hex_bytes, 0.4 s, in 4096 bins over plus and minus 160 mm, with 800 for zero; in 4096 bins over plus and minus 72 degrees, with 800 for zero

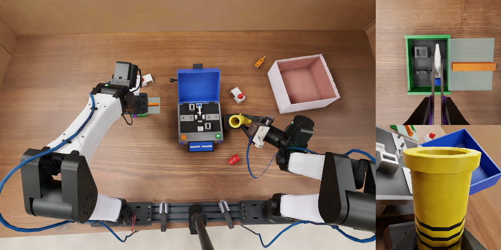R 192 693 242, -78 24 58, 36 -59 72, 34. L -178 700 298, -1 95 30, 100 0 3, 15. Camera 787, 0 95 31, 100 0 0

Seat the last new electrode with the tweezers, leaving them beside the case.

800800800800800800C5F80C7F87FA8028047F7DF0
